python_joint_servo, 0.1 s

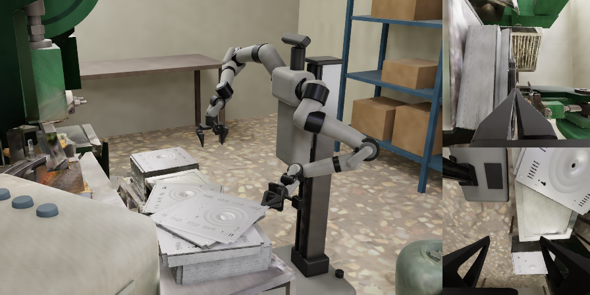R joints -54 74 -75 -142 -6 57 -57, 293 -183 15, -1 1 -100, 100 0 -1, 89. L joints 59 55 -3 -147 131 -59 -38, 281 327 -52, 84 54 2, -2 -1 100, 2. Camera 942 1624 695, -34 -88 -34, -93 36 0
right.servo_j([-0.946, 1.293, -1.317, -2.487, -0.112, 0.998, -0.994])
right.gripper.move(0.089)
left.servo_j([1.032, 0.955, -0.060, -2.573, 2.295, -1.038, -0.670])
left.gripper.move(0.002)

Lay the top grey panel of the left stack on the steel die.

left.servo_j([1.037, 0.967, -0.058, -2.579, 2.298, -1.035, -0.674])
left.gripper.move(0.000)
